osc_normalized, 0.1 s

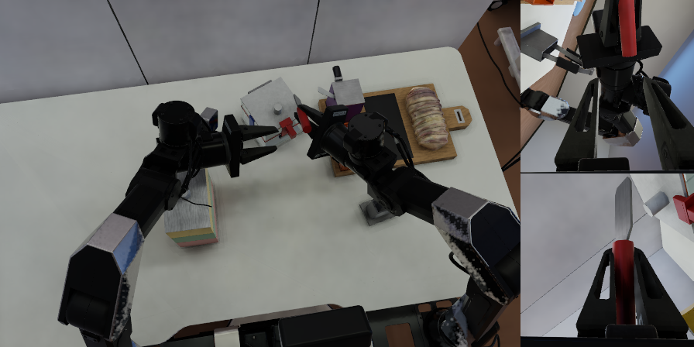R 440 -71 173, 81 49 -32, -52 35 -78, 17. L 375 3 210, 14 -97 -22, 46 -14 88, 39. Camera 71 65 922, 32 -5 -95, -15 -99 0

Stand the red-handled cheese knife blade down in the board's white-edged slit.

[-0.006, -0.060, 0.030, 0.020, 0.030, -0.020, 1.00, -0.021, 0.022, -0.003, 0.047, -0.071, -0.034, -0.02]
